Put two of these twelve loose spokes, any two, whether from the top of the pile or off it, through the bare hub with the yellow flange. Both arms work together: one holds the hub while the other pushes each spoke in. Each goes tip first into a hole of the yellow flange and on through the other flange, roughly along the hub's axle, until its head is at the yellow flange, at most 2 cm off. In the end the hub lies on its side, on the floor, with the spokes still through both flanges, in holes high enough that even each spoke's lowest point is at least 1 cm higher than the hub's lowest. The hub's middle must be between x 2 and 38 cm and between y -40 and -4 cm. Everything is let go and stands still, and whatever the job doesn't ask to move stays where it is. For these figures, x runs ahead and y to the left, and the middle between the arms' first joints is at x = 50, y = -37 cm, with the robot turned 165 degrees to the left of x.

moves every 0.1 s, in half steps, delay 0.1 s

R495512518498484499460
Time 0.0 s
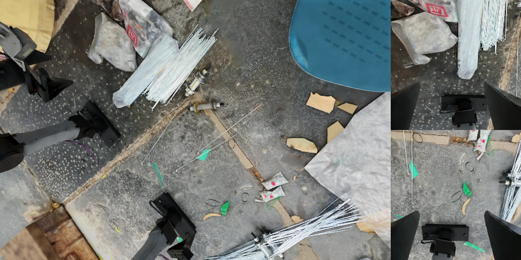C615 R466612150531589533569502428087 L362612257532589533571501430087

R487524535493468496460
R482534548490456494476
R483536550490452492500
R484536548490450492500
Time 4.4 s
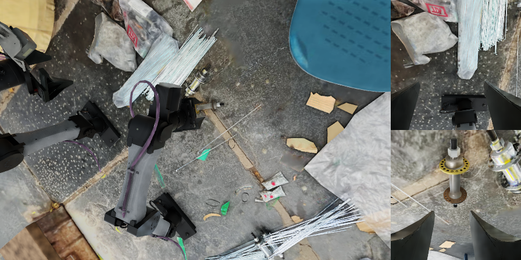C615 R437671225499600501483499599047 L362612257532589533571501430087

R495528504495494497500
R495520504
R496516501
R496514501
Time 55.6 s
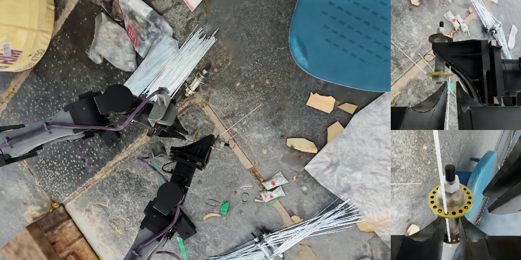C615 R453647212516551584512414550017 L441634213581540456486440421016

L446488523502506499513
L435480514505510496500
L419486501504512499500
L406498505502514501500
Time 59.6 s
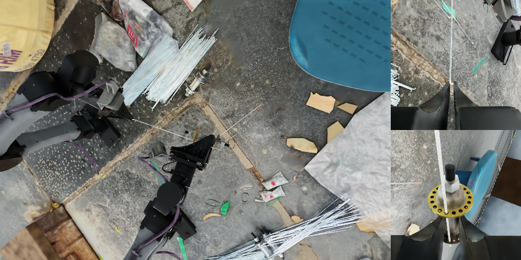C615 R453647212516551584512414550017 L393644219566553447484440421005

L501502502500500500495
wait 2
R475508509
R451516518
R427516522
R418514518
R421510514
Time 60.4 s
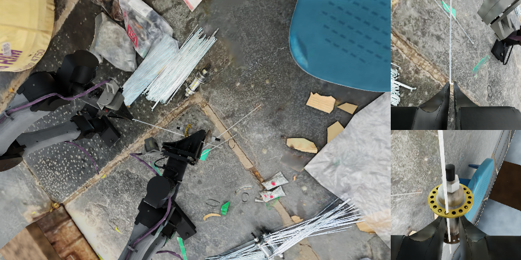C615 R444648215514551585510414550017 L393644219566553447485440421005

R424504511500508500490
R424500511500508500490
R426498510500508500490
R427498512500508500490
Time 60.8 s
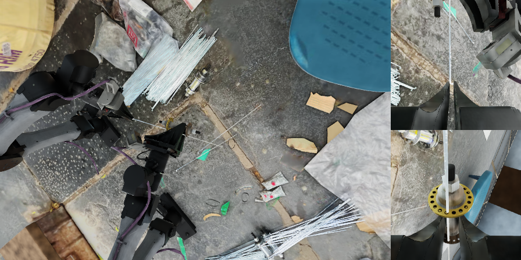C615 R429649218513551585510414550017 L393644219566553447485440421005

R425496514500508500490
R428496518499506498490
R447498519
R455500519
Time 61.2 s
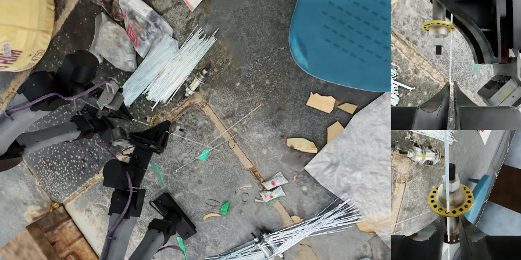C615 R417648219515551585511414550017 L393644218566553446485440422005

R459500517
R459500517
R465500516
R471500514
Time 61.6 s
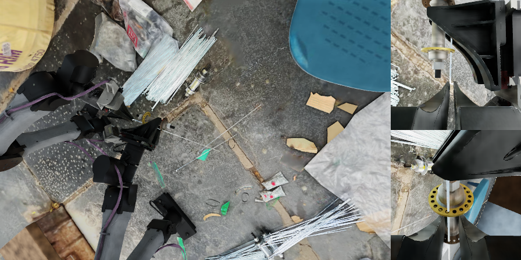C615 R411648221516551585511414550017 L393644219566552446484440422005

R475500513
R477502513
R477502513
R477502513
